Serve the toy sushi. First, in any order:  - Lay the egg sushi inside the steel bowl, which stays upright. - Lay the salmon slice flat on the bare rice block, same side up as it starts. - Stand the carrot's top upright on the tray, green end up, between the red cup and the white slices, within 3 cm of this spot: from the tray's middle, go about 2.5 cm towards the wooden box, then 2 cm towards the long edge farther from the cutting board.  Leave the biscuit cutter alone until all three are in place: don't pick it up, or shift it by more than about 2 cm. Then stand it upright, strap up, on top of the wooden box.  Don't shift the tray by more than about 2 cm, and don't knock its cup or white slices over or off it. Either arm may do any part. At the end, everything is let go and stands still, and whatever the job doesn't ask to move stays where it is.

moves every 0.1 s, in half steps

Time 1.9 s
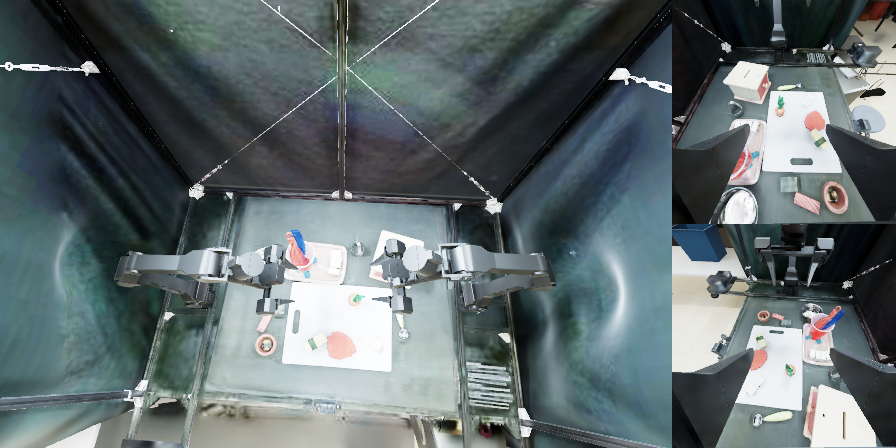C566 R521727306424564499499500600087 L469740309576565496495501400087

L505506496497498503500
L515526485492496512500
L530548469486490522500
L539572454480484533500
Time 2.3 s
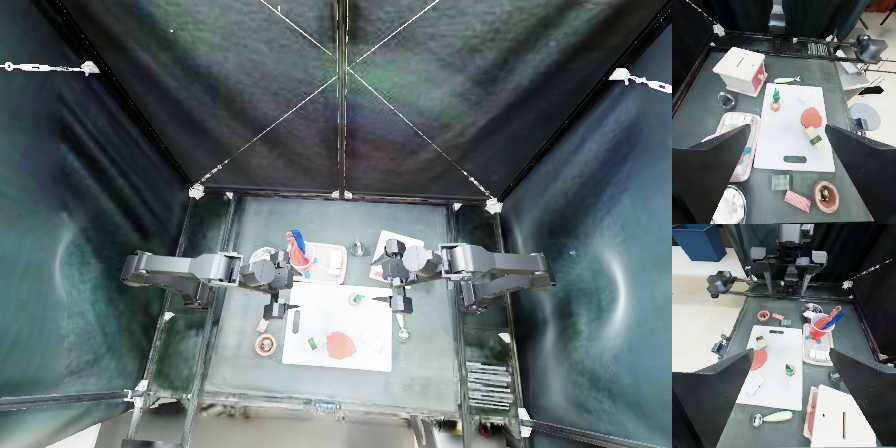C566 R521727306424564499499500600086 L472745306571570495497496400086

L544594441478480540500
L541610429481474546500
L534622424484470548500
L522628420491468548500
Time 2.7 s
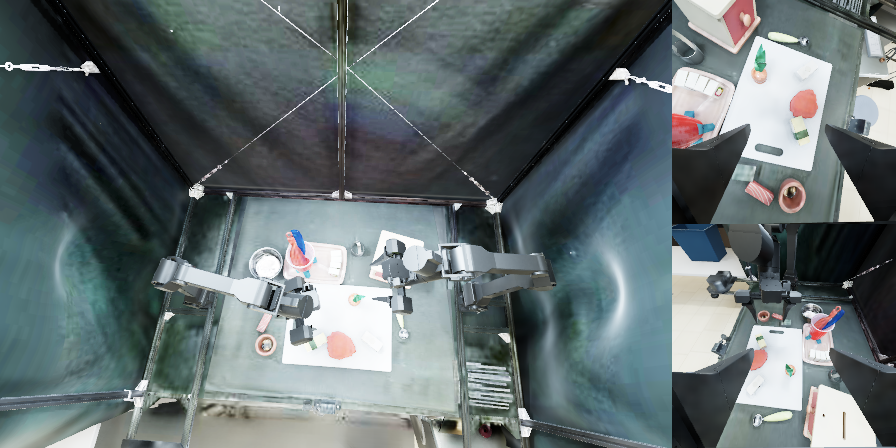C566 R521727306424564499499500600086 L480769291543590497521486403086

L513626424497468543500
L501622432504470538500
L493604444505474531500
L490580458506480524500
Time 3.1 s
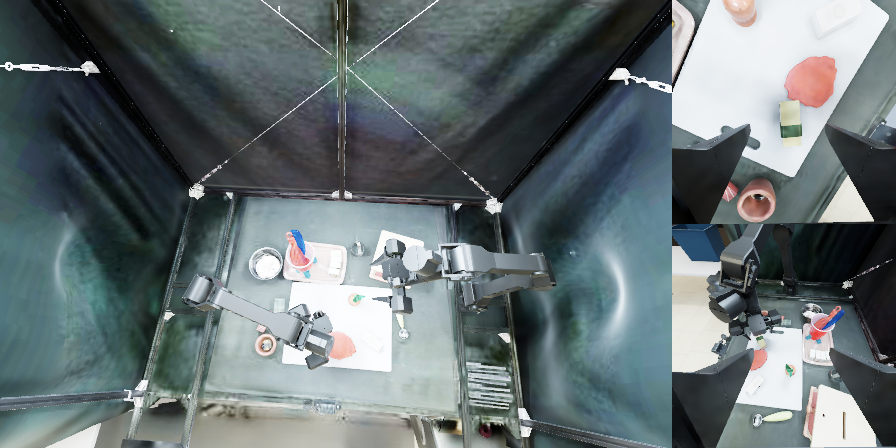C566 R521727306424564499499500600086 L479792278519598506542497409086

L494548476504486514500
L498518490502494505500
hold
hold
